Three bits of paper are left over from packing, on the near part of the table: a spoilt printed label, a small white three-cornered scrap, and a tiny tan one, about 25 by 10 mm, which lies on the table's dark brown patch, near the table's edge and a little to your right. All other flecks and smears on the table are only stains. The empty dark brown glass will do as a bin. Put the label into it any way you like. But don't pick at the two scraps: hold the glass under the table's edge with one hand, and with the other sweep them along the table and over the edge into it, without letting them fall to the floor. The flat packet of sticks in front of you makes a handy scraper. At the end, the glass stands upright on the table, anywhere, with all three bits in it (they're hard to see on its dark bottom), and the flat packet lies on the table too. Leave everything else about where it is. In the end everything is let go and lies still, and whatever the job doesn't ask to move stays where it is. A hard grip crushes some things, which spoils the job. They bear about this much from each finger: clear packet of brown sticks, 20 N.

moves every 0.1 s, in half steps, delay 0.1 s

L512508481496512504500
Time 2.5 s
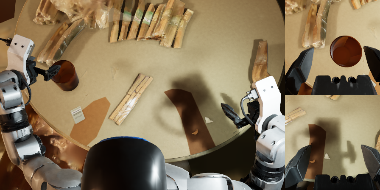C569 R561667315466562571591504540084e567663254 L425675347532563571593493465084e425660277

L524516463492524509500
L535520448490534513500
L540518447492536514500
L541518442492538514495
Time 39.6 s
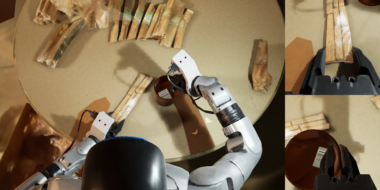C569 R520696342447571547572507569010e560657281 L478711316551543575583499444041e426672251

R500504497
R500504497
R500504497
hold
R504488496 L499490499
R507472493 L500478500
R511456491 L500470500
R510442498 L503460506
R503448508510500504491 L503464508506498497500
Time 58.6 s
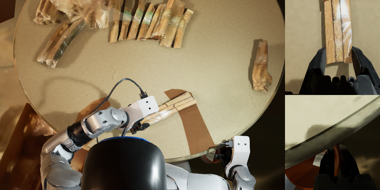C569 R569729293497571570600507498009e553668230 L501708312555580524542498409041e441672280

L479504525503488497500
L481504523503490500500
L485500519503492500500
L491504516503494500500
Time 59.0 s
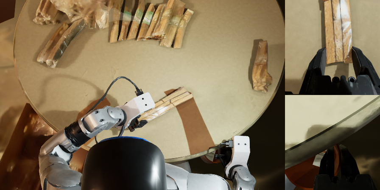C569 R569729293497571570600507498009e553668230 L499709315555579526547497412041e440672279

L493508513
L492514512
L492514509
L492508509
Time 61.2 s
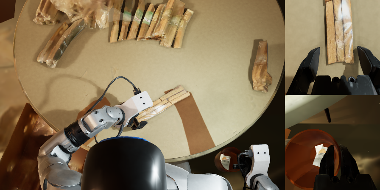C569 R583729286490571569600508506009e559666234 L497711317554579529549499413065e439672278

R532426495501498499491
R514414508
R508440515
R509438517 L496488496
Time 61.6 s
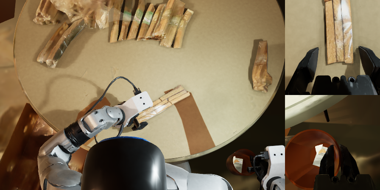C569 R589718284489572569599507509009e563659231 L498711317554579529548499413068e439672278

R514428511 L491476495
R517412511503500500491 L490464493
R512436514 L490474496
R512436514 L480470501501496496505
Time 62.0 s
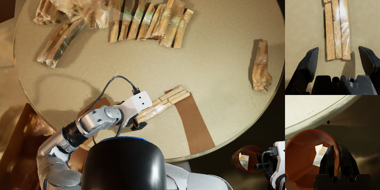C569 R590707285488572569599507510009e565652227 L497708316554579529548499412068e438672278

R514426508 L469464504504492493505
R516410509 L463458504507490490500
R513434512 L479468502505494491500
R500444533506498500491 L469468507508490488508
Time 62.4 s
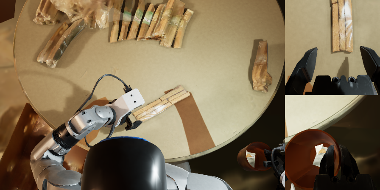C569 R591696285488572568599507510009e567645225 L492702316556576533552499414072e434671276

R487448548503494500491 L455464510509484484508
R486450550503494500491 L454464511509484484500
R479470554503496500491 L469462512509490484505
R473486563503496500491 L473468511510492487500
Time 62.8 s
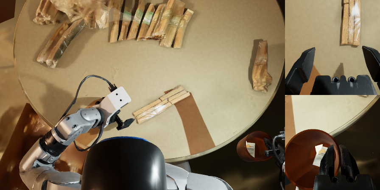C569 R588688292484572568599508515009e569641228 L485698317558570541559499419081e429670270

R464492573501492499491 L471472508508490488500
R477498544 L480480506505494491500
R477502542500496500491 L490488505504498496500
R473500555500496500491 L496494502
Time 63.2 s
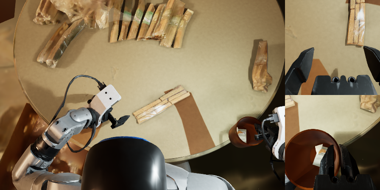C569 R582688303481572567598507519009e572642234 L481694319560565547563499422084e426669266

R462498572503492500491 L496500499
R477500544 L496500499
R480504542499496499491 L496500499
R479500549499496499491
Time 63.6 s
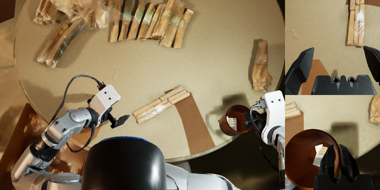C569 R575689313478572566597508525009e574645242 L480693319560565547563499422084e426669266

R475496559501494499491
R486502539
R494514524499500499491
R499518518
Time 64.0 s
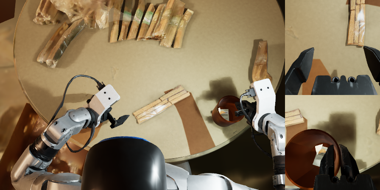C569 R570690320474571565595508529009e574647248 L480693319560565547563499422084e426669266

R502516518
R506506517503500497491
R509502514
R509502511
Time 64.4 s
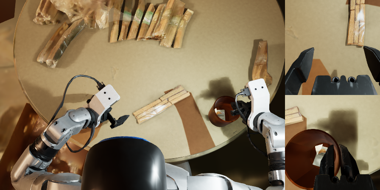C569 R569694321474573564595509529009e574649250 L480693319560565547563499422084e426669265

R507502513506500497491
R506500514507500498491
R507498513507500498491
R507500513506502497491
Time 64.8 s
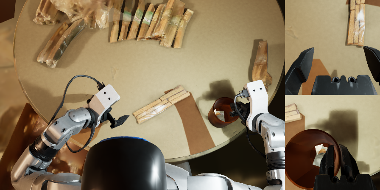C569 R569696321473572564595509529009e574650251 L480693319560565547563499422084e426669265

R507502510
R507502507
R509502505
R507502504
